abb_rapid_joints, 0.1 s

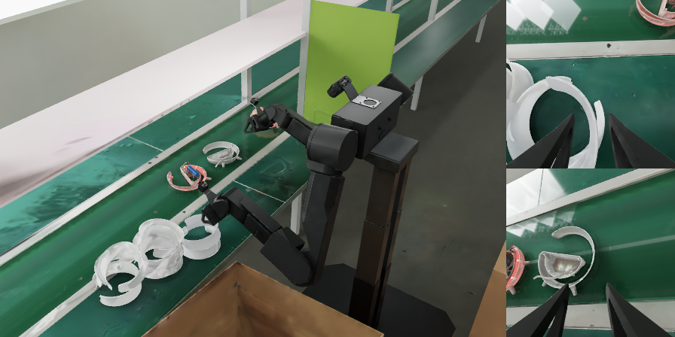R joints -29 3 1 -81 -19 -10 64, 595 -193 116, 70 17 -69, -6 -95 -30, 42. L joints -5 -26 6 113 28 5 -69, 379 332 91, 64 -3 -77, -2 -100 2, 40. Camera -551 1337 1223, 49 -66 -56, -81 -59 0
T_ROB_R: MoveAbsJ [-29.1,3.3,1.3,-80.7,-18.7,-10.0,64.1], vmax, fine, tool0;
T_ROB_R: g_MoveTo 41.7;
T_ROB_L: MoveAbsJ [-5.0,-26.4,5.6,113.4,27.9,4.6,-68.5], vmax, fine, tool0;
T_ROB_L: g_MoveTo 40.1;

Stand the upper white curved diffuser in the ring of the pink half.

T_ROB_R: g_MoveTo 43.0;
T_ROB_L: MoveAbsJ [-4.4,-26.3,4.8,112.9,27.2,4.6,-68.6], vmax, fine, tool0;
T_ROB_L: g_MoveTo 40.0;
